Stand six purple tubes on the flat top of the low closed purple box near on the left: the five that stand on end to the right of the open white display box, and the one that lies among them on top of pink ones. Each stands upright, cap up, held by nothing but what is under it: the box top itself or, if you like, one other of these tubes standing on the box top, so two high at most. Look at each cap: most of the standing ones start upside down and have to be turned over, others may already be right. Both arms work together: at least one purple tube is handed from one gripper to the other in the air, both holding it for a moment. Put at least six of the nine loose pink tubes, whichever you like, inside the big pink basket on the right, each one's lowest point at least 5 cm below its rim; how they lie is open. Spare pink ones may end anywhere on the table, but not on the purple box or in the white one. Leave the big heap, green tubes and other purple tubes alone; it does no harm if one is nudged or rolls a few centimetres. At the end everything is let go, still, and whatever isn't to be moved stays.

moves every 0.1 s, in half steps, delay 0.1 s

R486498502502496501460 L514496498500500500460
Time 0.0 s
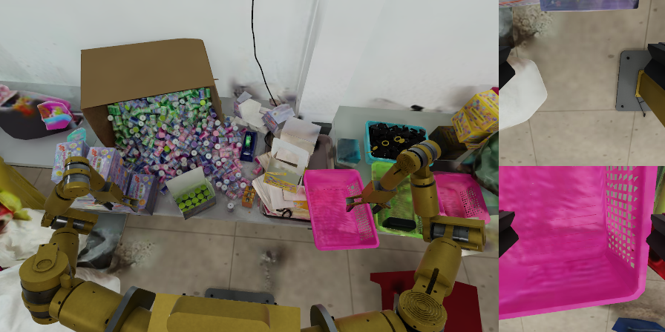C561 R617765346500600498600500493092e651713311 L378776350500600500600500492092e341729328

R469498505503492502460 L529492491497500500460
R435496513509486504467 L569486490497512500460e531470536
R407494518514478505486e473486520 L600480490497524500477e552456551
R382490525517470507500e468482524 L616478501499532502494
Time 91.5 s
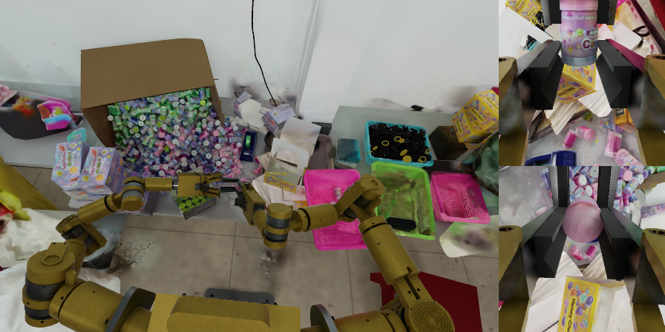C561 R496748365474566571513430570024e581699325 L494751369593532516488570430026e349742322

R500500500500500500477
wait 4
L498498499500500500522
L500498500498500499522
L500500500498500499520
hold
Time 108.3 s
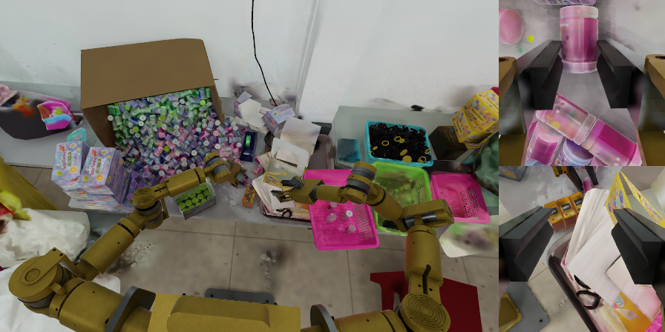C561 R534751366456579543569499572046e632713320 L502808402531592524452537420026e421713336

hold
hold
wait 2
R489496502505498496500 L500484500
R479492505509496494500 L500468500
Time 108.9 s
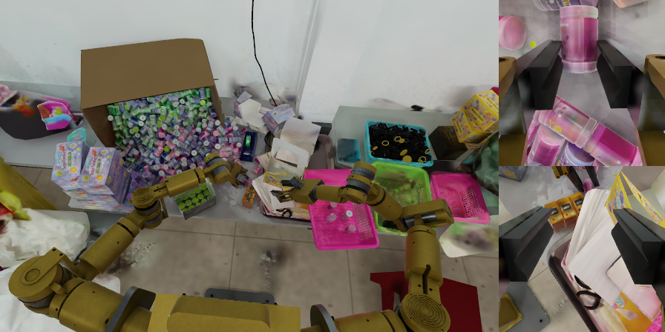C561 R534751366457578544569497572046e629712321 L502807401531592523452537420026e419712337

R448486505522488483500 L499440502
R425484506534482473500 L497418505
R389480490547474467500 L474396506501510491490
R373484482554468465500e358462517 L452384505500518486490
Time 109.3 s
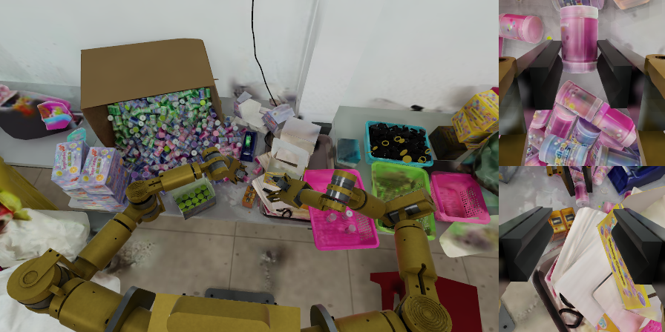C561 R521749369466573559559468574046e613709325 L500792400534592522449537422026e409708341

R367490467557464467500e367470504 L423384497501528474490
R372492463560464471500 L417382483502536462490
R378496458559464475500 L407398459504534446490
R386500461559466478500 L413412436507530434490
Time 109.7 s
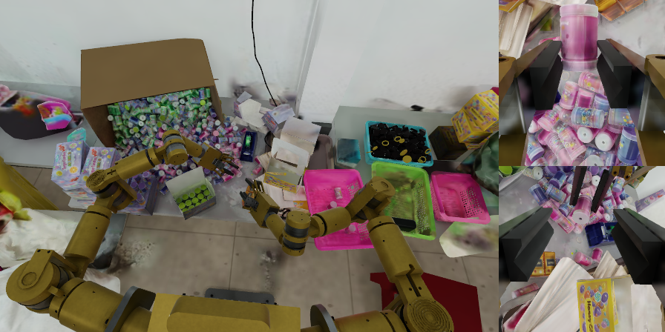C561 R496746364463550578530427561046e589706325 L487767394562577512444555438026e375710344

R408508484549472483500 L409438431510520441490
R429514504536478487500 L416454436510508448490
R462516520517490493500 L439476455506504467490
R481516521 L458496476500500486490
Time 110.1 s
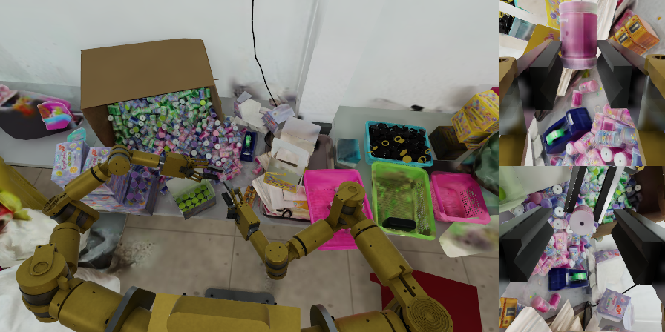C561 R480748364454531583514410542046e580708323 L473755381587548507462577450026e344724332

R494506515 L484498491
R501502506 L495502497
L498502499
hold
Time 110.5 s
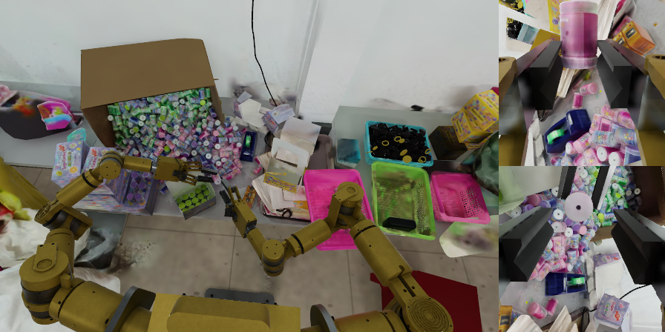C561 R480748367455531583514410541046e579709322 L471754380589546508464578450026e339727327

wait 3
R490506507
R481514516
R479518527502502501500
R475518532
R482516526
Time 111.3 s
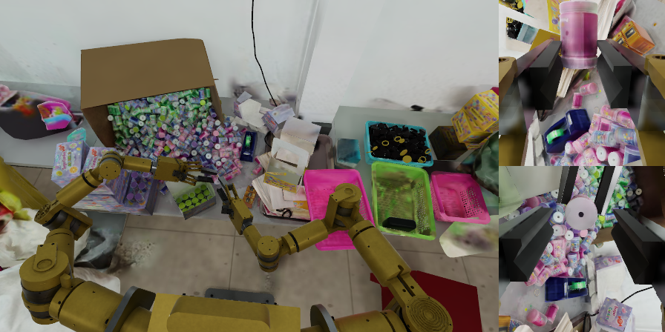C561 R475751372455531584515410541046e578711322 L471754380589546507464578450026e339727327

R489512522
R495506511500500500460e501516496
R499502502500500500460e502514497
R500502500498500499465
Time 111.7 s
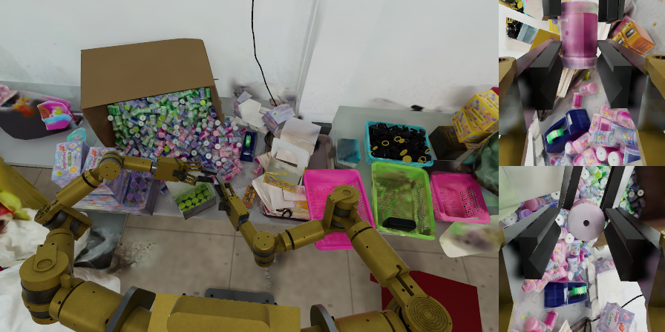C561 R474752374455530584515410540023e578712321 L471754380589546508464578450026e339727327

R500500500498500499477
R500498500500500500477
R500500500500500500478
hold
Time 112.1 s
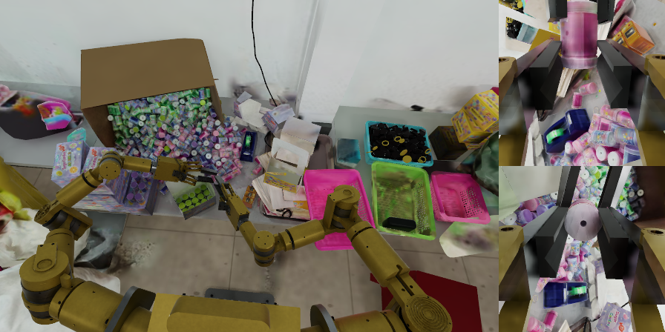C561 R474752374455531584514410541022e578712321 L471754380589546508464578450026e339727327

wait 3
L500500500500500500522
L500500500500500500522
L500500500500500500520
hold
hold
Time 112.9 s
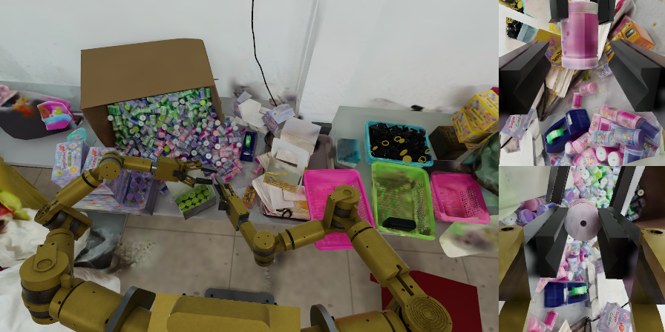C561 R474752374455531584514410541022e578712321 L471754380589546507464578450046e339727327

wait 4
R506494487 L490494500
R515490476 L480488498
R528486474496502499490 L457476499500500500509
R542484478491502496490 L440466499500500500509
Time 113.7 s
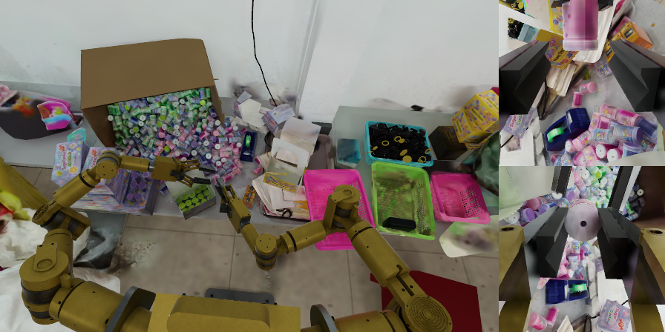C561 R477752370456533583514411543022e580710322 L466752379589546507464578449049e336725326

R576478497480504491490 L437448502502498501507
R606472516472508488490 L443436501
R627464528469510488490 L462448502
R636466530466512489490 L476466503
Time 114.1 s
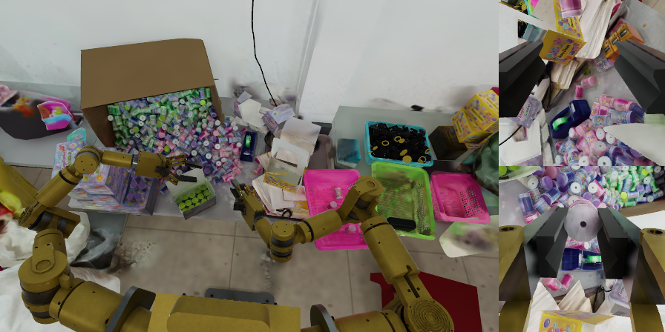C561 R496749369463554576507420560022e593700326 L456742378588546507463578450055e330721324

R640468528466514489490 L489484502
R641470522466512489490 L496494502
R642474510466512489490
R644478504466514489490
